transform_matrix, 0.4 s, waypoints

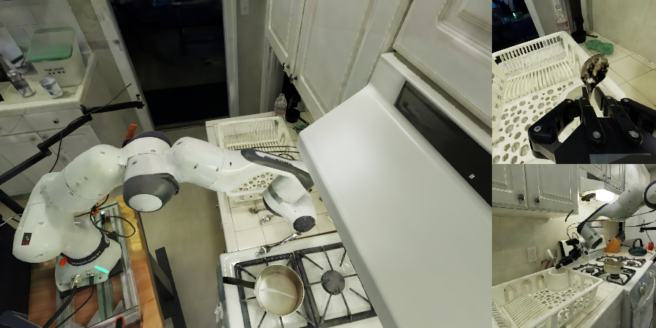R 790 -43 133, 46 78 -42, 80 -57 -18, 15. Camera 328 -537 966, 28 57 -77, 90 -44 0
matrix: 0.379 0.801 0.462 0.790 0.259 -0.572 0.779 -0.043 0.888 -0.176 -0.425 0.133; gripper: 0.015

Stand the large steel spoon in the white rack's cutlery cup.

matrix: 0.379 0.802 0.462 0.791 0.261 -0.571 0.778 -0.043 0.888 -0.175 -0.426 0.134; gripper: 0.038
